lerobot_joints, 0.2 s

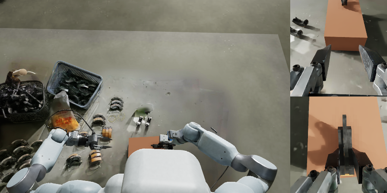R joints -32 51 -40 83 5 -17 -45, 347 -36 82, -4 53 -85, 100 6 0, 19. L joints 51 -36 13 -59 -32 -35 69, 336 253 145, 6 -88 -48, -100 -6 0, 42. Camera -1 30 1442, 45 2 -89, 3 -100 -1
{"right_j1.pos": -32.0, "right_j2.pos": 51.3, "right_j3.pos": -40.3, "right_j4.pos": 83.4, "right_j5.pos": 4.5, "right_j6.pos": -17.2, "right_j7.pos": -45.1, "right_grip.pos": 19, "left_j1.pos": 50.8, "left_j2.pos": -35.8, "left_j3.pos": 13.1, "left_j4.pos": -59.4, "left_j5.pos": -32.0, "left_j6.pos": -34.8, "left_j7.pos": 68.7, "left_grip.pos": 41}

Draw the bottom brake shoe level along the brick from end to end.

{"right_j1.pos": -31.9, "right_j2.pos": 49.2, "right_j3.pos": -39.9, "right_j4.pos": 83.2, "right_j5.pos": 4.8, "right_j6.pos": -15.6, "right_j7.pos": -45.8, "right_grip.pos": 0, "left_j1.pos": 50.8, "left_j2.pos": -35.8, "left_j3.pos": 13.1, "left_j4.pos": -59.4, "left_j5.pos": -32.0, "left_j6.pos": -34.8, "left_j7.pos": 68.7, "left_grip.pos": 42}
